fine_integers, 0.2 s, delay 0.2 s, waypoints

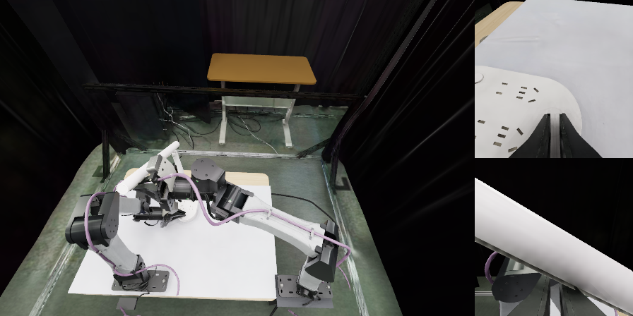R 154 209 476, -1 100 6, 100 2 -1, 8. L 261 205 42, 20 -86 -46, -97 -24 2, 7. Camera -87 -34 904, 62 0 -78, 3 -100 3
15441,20920,47565,-11545,-11620,-12219,752,26108,20452,4153,17702,-13700,10517,731

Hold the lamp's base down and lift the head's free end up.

15938,20871,48334,-11529,-11557,-12297,704,25991,21452,2372,18690,-14306,9766,720
